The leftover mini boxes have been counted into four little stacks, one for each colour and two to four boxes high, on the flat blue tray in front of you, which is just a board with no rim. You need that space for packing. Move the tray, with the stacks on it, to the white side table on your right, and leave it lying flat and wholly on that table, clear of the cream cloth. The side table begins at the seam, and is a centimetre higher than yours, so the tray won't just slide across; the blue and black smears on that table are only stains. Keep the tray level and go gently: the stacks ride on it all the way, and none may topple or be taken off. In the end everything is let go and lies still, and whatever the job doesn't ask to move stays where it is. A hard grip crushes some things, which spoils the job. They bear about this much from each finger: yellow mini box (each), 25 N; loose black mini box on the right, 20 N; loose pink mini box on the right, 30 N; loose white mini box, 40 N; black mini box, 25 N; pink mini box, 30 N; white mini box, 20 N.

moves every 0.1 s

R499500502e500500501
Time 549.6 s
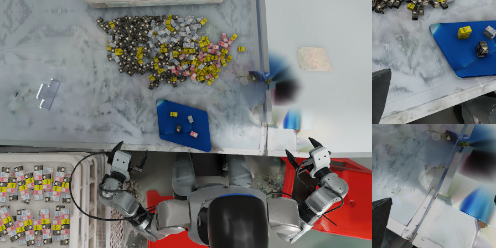C587 R595724245464559572590502543082e583709180 L458727243531557576594497465082e475714178

R496499506501499501500e501501502
R491498513503498502500e503501505
R486497520505496503500e505501508
R479496526506495505500e507501510
R473495530507494507500e508502513
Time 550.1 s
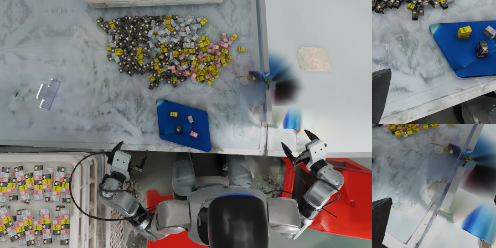C587 R590723253460554574589502546082e584710183 L458727243531557576594497465082e475714178

R467495533506494508500e509502516
R462496534505493509500e510502518
R457497532503492509500e510501520
R452500528501492509500e510500521
R449502524499492508500e510499522
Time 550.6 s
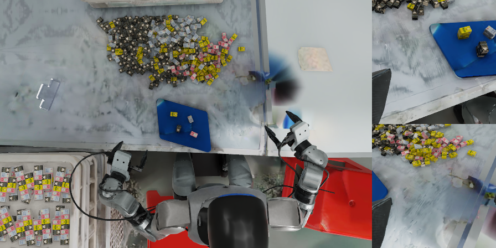C587 R574722267448544573583508555082e589710191 L458727243531557576594497465082e475714178

R447506519496492507500e510498523
R447510513494492505500e509497524
R448515506491493503500e509496524
R451519499489493500500e508495523
R455523492488493497500e508494524
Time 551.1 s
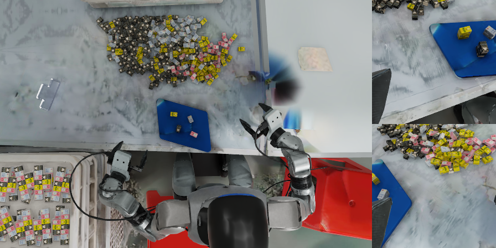C587 R553727273441549564578515561082e593708201 L458727243531557576594497465082e475714178

R461528486487493494500e507493523
R469531481486493491500e507492522
R477532477486494488500e506491521
R485532475487495485500e506491519
R492531473488495484500e505491517
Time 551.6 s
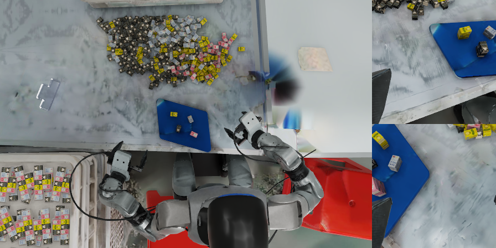C587 R543740265447570548575513564082e596705210 L458727243531557576594497465082e475714178

R499530473489495484500e504491515
R505527475491496484500e504491513
R509523478493496484500e504492512
R511518481494497486500e503493510
R511514485495497488500e502494508
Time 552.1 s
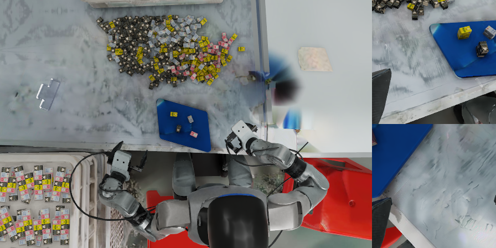C587 R546751255463585536574503568082e597701215 L458727243531557576594497465082e475714178

R509509489496498491500e501495507
R505505494498499494500e501497505
R502502498e501498503
hold
R500498502
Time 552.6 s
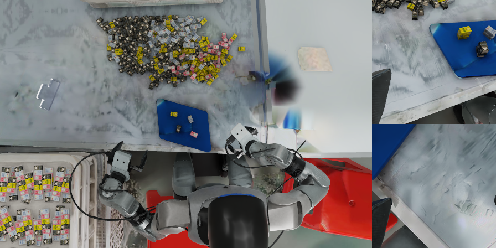C587 R548753252469589533573500569082e598700217 L458727243531557576594497465082e475714178

R500497503
R500497503
R499498503
R499498502
R499499501
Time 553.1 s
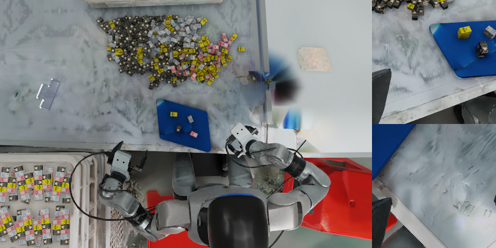C587 R548753253469589533573500569082e598700217 L458727243531557576594497465082e475714178

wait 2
R498500500 L501502501501503502495
R496501500 L502504502503507505495
R491503498499499500500 L504510505506516511494
R488506495 L506515508509523516494e492493494
R485509492497499498500 L509521510512530521494e485491498
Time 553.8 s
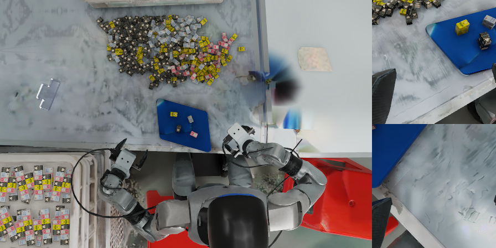C587 R545753253468588534572500569082e595702218 L459731245538557573584512447073e474714178

R483511491497500497500 L511522512515535524494
R482511490497499497500 L513523514517538525494
R483512490497499497500 L511525512516538527494
R483512490497499497500 L511527509514538527494e475494527
R481513490497499497500 L511529507514538527494e475492532
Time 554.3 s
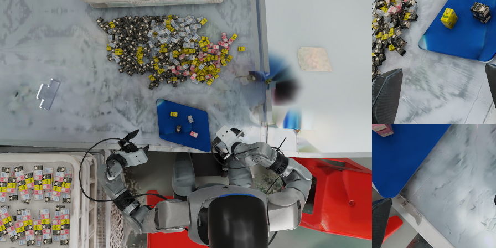C587 R536757250470590532573500569082e587708220 L464741251553559561533551421063e466712187

R482514490497499497500 L512531508514539527494
R482516490497498497500 L513533507514539525494
R483517491497498496500 L512535504513539526494
R482518492498498496500 L511537501512538526494
R482518492498499496500 L510539497509538526494
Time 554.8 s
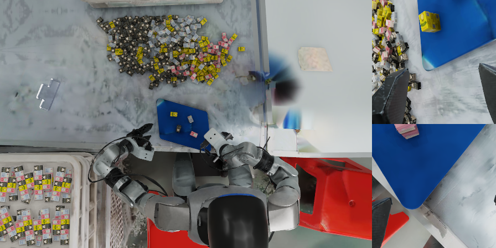C587 R527763246473592527572501570082e579712221 L469753257559567546469571436052e459709206

R482518492499499496500 L506541499510540529494
R483516493499499497500 L504538504512538529494
R485515494499498497500 L506532506512534525494
R489512495 L506521506509524517494
R491508495 L504513506507517511494
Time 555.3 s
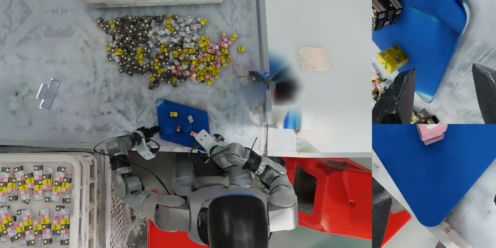C587 R522769245476594525572500569082e571714221 L472767258551580530424559472042e457705212

R495505496 L500505505504508506494
R496502497 L498501504502504503494
R497501497 L497499504501501501494
R497500497 L497497505
R497500497 L495497504
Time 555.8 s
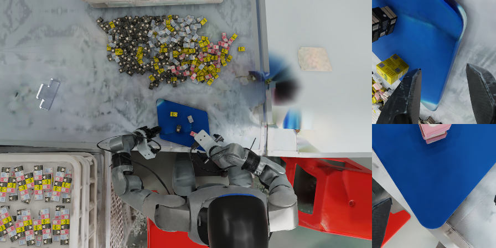C587 R521769244477594525572499569082e571715221 L473768258551581528421557478033e457704213

R497500497 L495497504
R497500498 L497497504
R498500499 L499498504
L499499502
hold
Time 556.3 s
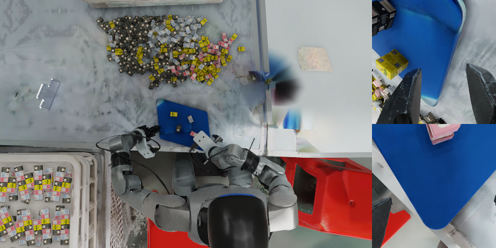C587 R520769244476594525571499570082e570715221 L472767259550582529420557478033e456703214

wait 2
R500502499 L499502500
R500504499 L499503500
R500505498 L499505498
R500506498 L500507496
R500504498 L500506497
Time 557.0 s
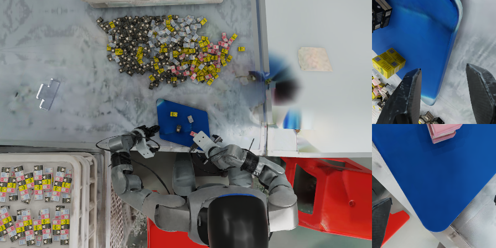C587 R520771244476594525571499571082e570715221 L471768259550581530421557478033e456703214

R500505498 L500506497
R500506497 L501506498e498495504
R500507497 L501507497e498495504
R500506497 L502507497
R500506498 L503508496
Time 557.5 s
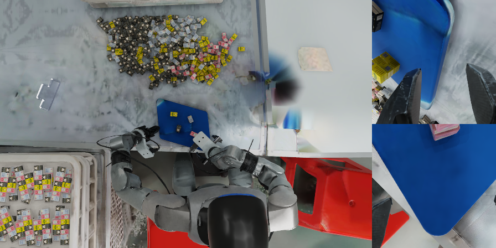C587 R520773243476594525571499571082e570715221 L471770259550582529420556479033e456702216

R500507498 L502507498
R500506498 L503507498
R500506499 L502508497
R500506498 L501508497e500497506
R500506498 L502507497e500496507
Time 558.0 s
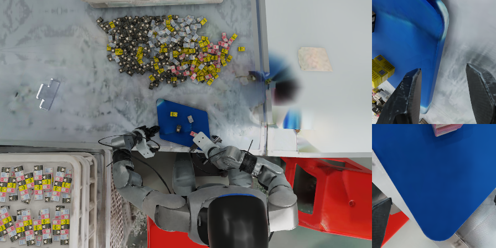C587 R520775243476594525571499571082e569715220 L471773259550582530420556479033e457703217

R500506499 L502507497
R501506499 L502508495
R501506499 L500508497
R501506499 L501507497
R500500500500500500500 L500500500500500500500
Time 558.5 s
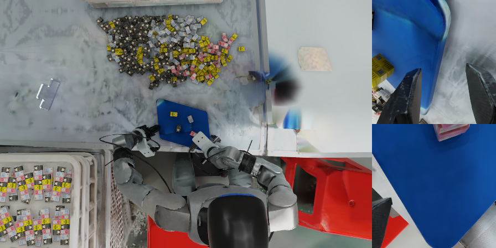C587 R519776244474593526571500571082e569715220 L471774260551580531421558479032e458702219

R500500500 L500500500
hold
L501502499
L501502498
L502502497
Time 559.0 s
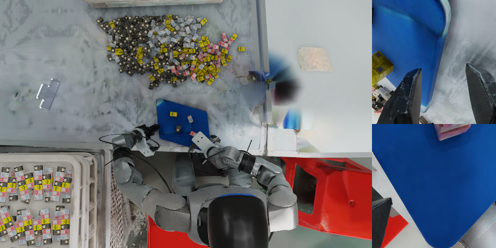C587 R519776243475593525570500571082e569715220 L471773261551580532421558479032e458702219

L501502497
L501501498
L501501498
hold
hold
